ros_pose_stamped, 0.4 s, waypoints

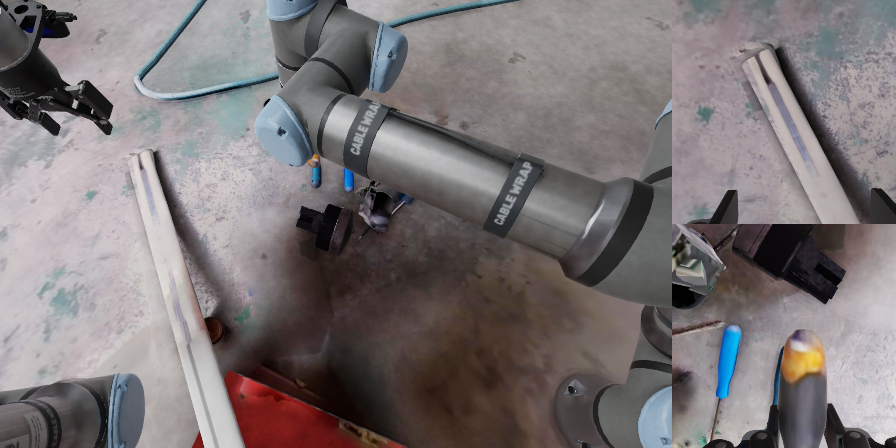R 519 46 166, 0 0 -100, -23 97 0, 33. L 470 431 260, 1 0 -100, 0 -100 0, 88. Camera 76 0 768, 39 -1 -92, -1 -100 1
right_pose: {position: {x: 0.5190, y: 0.0463, z: 0.1659}, orientation: {x: -0.114, y: 0.993, z: 0.001, w: 0.001}}
right_gripper: {position: 0.0328}
left_pose: {position: {x: 0.4702, y: 0.4305, z: 0.2602}, orientation: {x: -1.000, y: 0.002, z: -0.003, w: 0.000}}
left_gripper: {position: 0.0875}

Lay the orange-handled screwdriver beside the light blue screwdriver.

right_pose: {position: {x: 0.5446, y: 0.1182, z: 0.0527}, orientation: {x: 0.002, y: 1.000, z: -0.002, w: -0.002}}
right_gripper: {position: 0.0002}
left_pose: {position: {x: 0.4702, y: 0.4306, z: 0.2602}, orientation: {x: -1.000, y: 0.001, z: -0.003, w: 0.000}}
left_gripper: {position: 0.0872}
